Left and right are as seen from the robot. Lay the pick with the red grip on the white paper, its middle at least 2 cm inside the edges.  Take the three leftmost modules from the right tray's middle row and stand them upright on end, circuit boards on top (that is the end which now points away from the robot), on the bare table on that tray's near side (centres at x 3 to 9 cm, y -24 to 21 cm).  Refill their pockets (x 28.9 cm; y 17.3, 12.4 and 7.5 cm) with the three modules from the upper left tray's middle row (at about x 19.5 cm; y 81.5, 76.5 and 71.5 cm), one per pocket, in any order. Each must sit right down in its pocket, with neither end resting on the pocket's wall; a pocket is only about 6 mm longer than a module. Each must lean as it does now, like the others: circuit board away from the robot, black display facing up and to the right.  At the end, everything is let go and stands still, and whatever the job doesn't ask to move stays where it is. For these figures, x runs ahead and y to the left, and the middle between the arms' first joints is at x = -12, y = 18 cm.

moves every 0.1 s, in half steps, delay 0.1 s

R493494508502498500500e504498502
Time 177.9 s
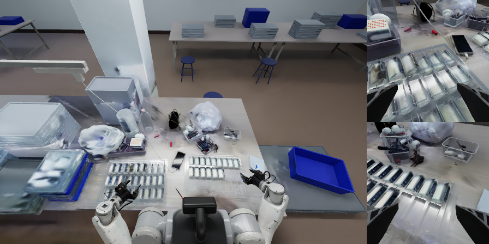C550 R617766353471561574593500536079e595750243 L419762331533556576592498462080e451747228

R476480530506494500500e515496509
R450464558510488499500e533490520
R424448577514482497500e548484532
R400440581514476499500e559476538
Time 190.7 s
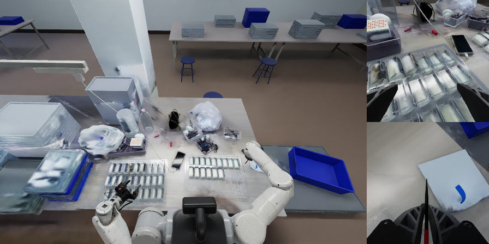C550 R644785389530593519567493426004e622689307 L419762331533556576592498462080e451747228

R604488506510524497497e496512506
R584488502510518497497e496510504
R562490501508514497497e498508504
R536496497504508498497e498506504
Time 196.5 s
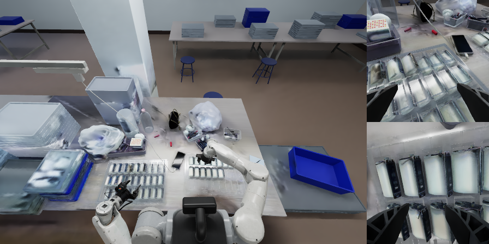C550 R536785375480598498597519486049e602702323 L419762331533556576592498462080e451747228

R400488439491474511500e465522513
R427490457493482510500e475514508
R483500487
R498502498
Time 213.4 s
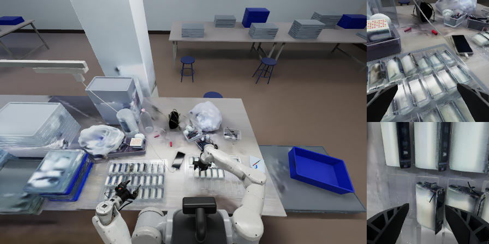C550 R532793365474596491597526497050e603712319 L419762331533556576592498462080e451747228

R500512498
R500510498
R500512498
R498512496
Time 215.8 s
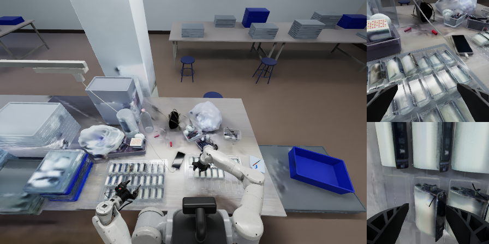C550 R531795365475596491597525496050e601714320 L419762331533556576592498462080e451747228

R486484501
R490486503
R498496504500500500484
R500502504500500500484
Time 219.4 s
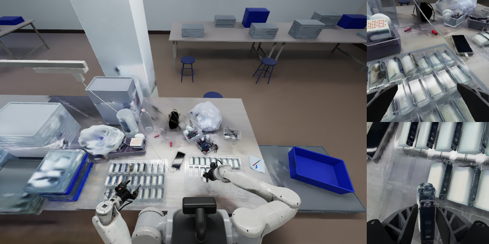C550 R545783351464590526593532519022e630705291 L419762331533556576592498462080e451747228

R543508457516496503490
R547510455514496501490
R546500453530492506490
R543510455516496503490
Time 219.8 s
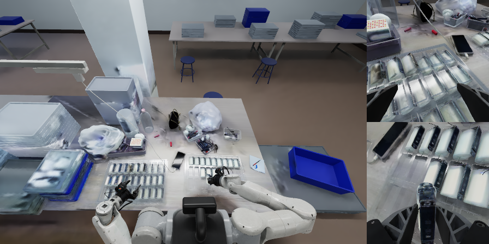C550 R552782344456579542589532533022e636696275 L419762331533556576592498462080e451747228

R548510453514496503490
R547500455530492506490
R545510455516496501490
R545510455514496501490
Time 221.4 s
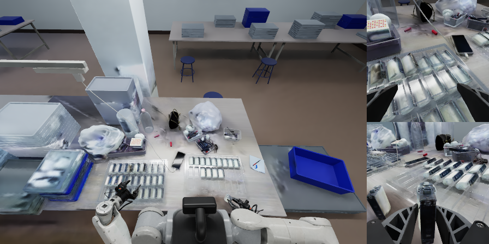C550 R582785310436532570576513564021e637685258 L419762331533556576592498462080e451747228

R503498520522498506490
R505510510524498506490e476572394
R500518504525496508490e464588383
R496522506525498508490e456598387
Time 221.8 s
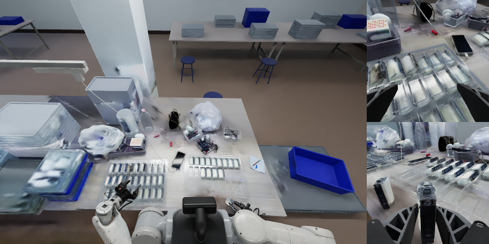C550 R585787307434528569574509567021e636691249 L419762331533556576592498462080e451747228

R493520510525500508490e453596404
R499512518520502505490
R505506512512502503490
R504506504e474530466
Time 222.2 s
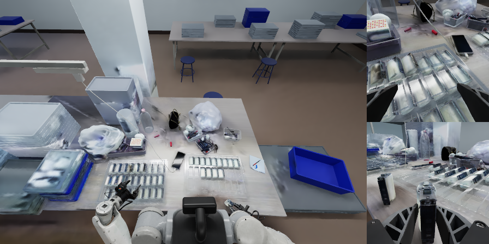C550 R584791306431517570572504570021e629704233 L419762331533556576592498462080e451747228

R504508502e472528466
R504510504
R502508502
R500508502
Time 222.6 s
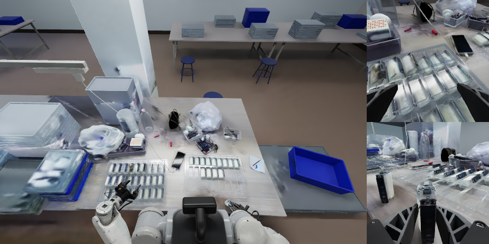C550 R585792306431516571572503569021e625709228 L419762331533556576592498462080e451747228

R498510500e470526470
R498506500e472524470
R502504500
R502504496
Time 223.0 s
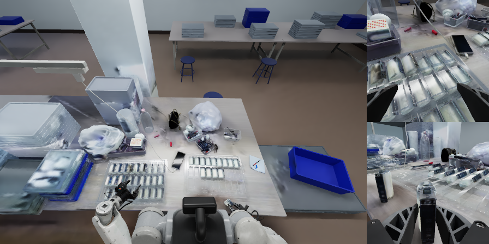C550 R584793307431515571572503569021e621712225 L419762331533556576592498462080e451747228

R502504498
R502504498
R502504498
R500504498
R500504498
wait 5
R500502498500500500530 L492504503496508506500
R500502498500500500530 L481508509491516513500
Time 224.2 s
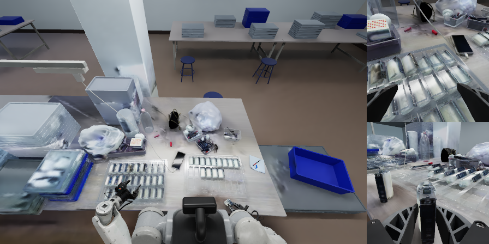C550 R584794306431516571572503569025e621713225 L419762331533557575592498461080e450746228

R498496500500500500521e476514476 L477510510491520517500e417462490
R498494502e470518470 L477512510491520515500e415452488
R502482502 L484516501489514511500
R502474498 L492508501494508506500
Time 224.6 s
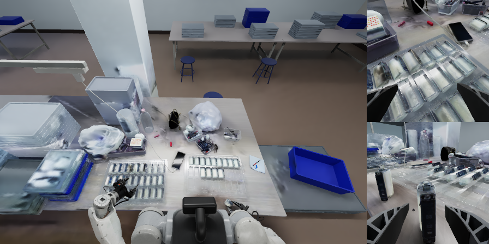C550 R584794306432516571572503569049e618714222 L414763333535565568586506450080e436740227

R504468494e480490470 L496506502496506504500e467468488
R503472490e473492464 L494504502496506504500e463462483
R505472490 L494510496494506506500
R503472490 L494508500496506504500
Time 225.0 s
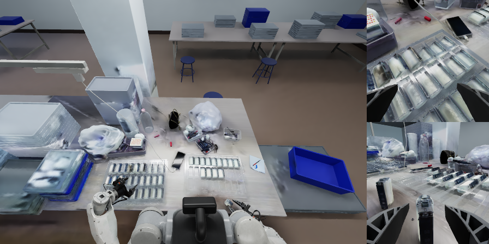C550 R585788306432515571572503569049e616711218 L413764334536568564584507446080e429735226

R505470490 L496506502498506504500
R505474490e474494470 L496504502498504504500e473470492
R502476494496500498500e470496468 L494504502496506506500e464462493
R500472502496502498500 L490510499493510508500
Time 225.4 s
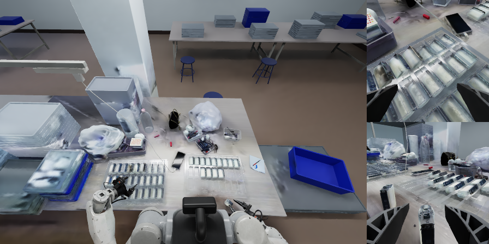C550 R585782306431516571572503569049e615708215 L412764334536570562581509443080e425731226

R498472500492500497500 L490508503494510506500
R498472500492500497500 L490508503494510506500
R498478496494500498500 L492506503496506506500e474472502
R494490504488502497500 L492506503496506506500e474468502
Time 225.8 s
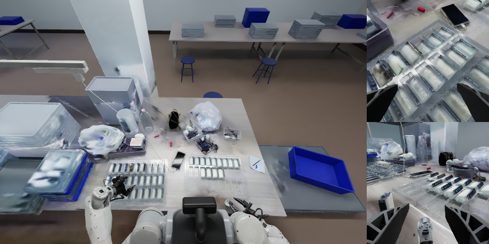C550 R584777308433518572574505568049e614704212 L410765335537573557577510437080e420726227

R491500511482502495500 L490508499493510508500
R487496517482502493500 L488508501495510508500
R487496517482502493500 L488508503495510508500
R491496507488500497500 L494506502496506506500e479474507
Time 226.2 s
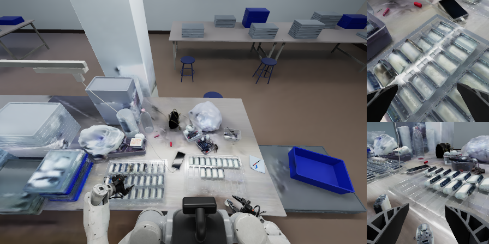C550 R582777311436528572576510564049e614701212 L408766336536577552572512432080e415722229

R491498507490500497500 L494504502496506506500e479472507
R491500515484502495500 L492506499494508506500
R487498519484500493500 L488506503496508506500
R487498519484500495500 L488506503495510508500
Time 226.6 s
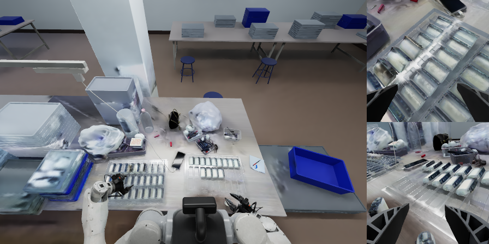C550 R579777315439536570578515561049e615699213 L406767336536580548568513428080e411717231

R491498513488500495500 L492506501496508506500
R491494515488500495500 L492506503496506506500e481472511
R489498517484502495500 L490508501495508508500e479470513
R486496521484502495500 L488506501493510508500
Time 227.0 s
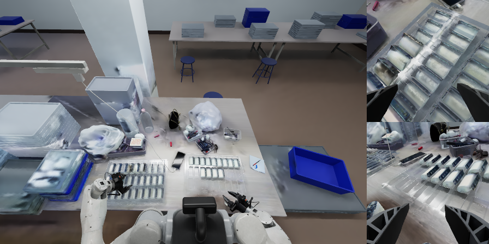C550 R576778319442545568580519557049e618698215 L405768337535583544563514424080e408714234

R486494521484502495500 L488504503493508508500
R489492519490500497500 L490504503496506506500
R489492519490500497500 L492506501496508506500
R490496521486502495500 L490508501496508506500
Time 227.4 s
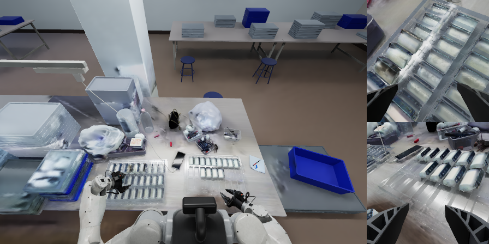C550 R573779322445553564582523552049e620699218 L402768338533586539558514420080e404710237

R484492525486500495500 L490506503495510508500
R484492527486500497500e522508532 L490508503493510508500e485472517
R486490523490500497500e518506527 L492506501496506506500e485472515
R486490521490500497500 L490506499496506506500
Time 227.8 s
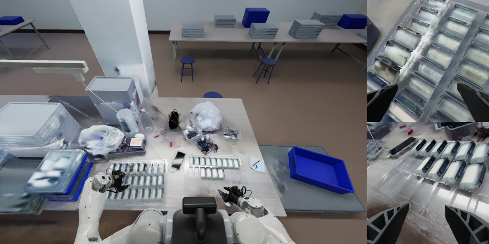C550 R571780327448562559584526547049e624701224 L401769339531588535552514416080e402707241

R486492523486502497500 L488504501496508506500
R484490527486502497500 L488504505495510508500
R482488529488500497500 L488508503493508508500
R486486525492500497500 L492506501496506506500
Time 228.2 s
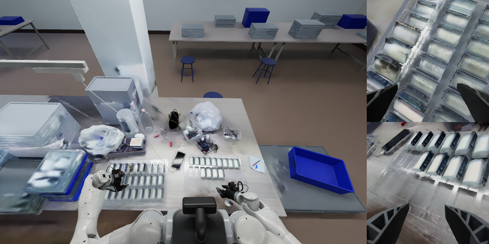C550 R568781330452569554586528541049e628703230 L399770340529590531547515413080e400703243

R486486527492500497500 L492506501496508506500
R484488529488500497500 L490506501496508506500
R481486535488500497500e523498570 L488506503495508508500
R483484537490502497500 L488508501493508508500e490476521
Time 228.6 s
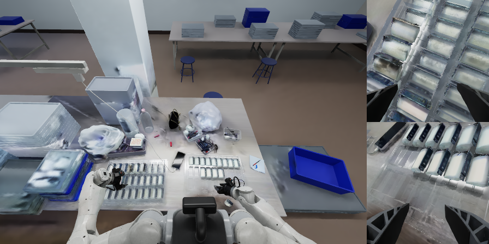C550 R565782334455576547589530535049e632705242 L397771341527593527541514410080e399701247

R486484529492498497500 L492506501494508506500e493478518
R484482533492498499500 L490504501496508506500
R481484535490500499500 L488504503495508508500
R481478545492500497500 L488506503495508508500
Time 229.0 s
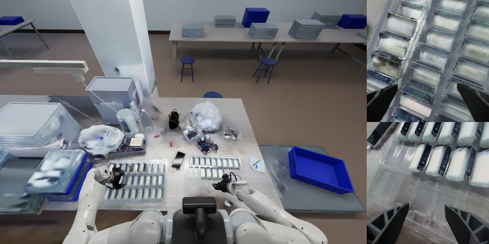C550 R562785336458583538590532529049e635703256 L395772341524595522535513407080e397698251

R480468557496500498500e484566529 L490506503495510508500
R470460560502500504500 L490506501496508506500
R460464553499502508500 L492506501496506506500
R463476541492502505500 L490506501494508506500
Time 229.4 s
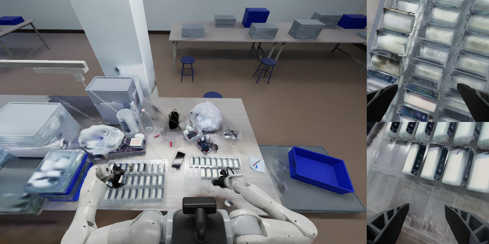C550 R562785341465588531593528524049e634710264 L393772342520596518529512405080e396695254

R457474545491502507500e472556550 L490506501493510508500
R454472549493502508500e476538558 L488506501495508508500
R465470546498500506500 L490506501496506506500
R463472543495500508500 L490506501496506506500
